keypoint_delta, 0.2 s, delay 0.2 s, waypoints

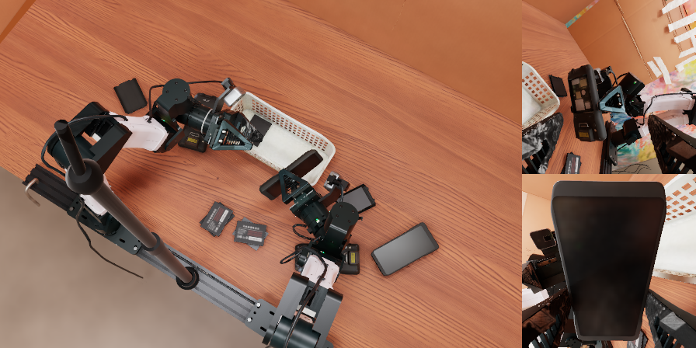R 67 1251 356, -51 23 83, 36 93 -3, 70. L -17 1185 424, 90 -1 -43, -23 -85 -48, 92. Camera 1394, 0 96 28, 100 0 0

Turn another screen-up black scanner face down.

R491488525458480442437439485 L510501492489496487498504487
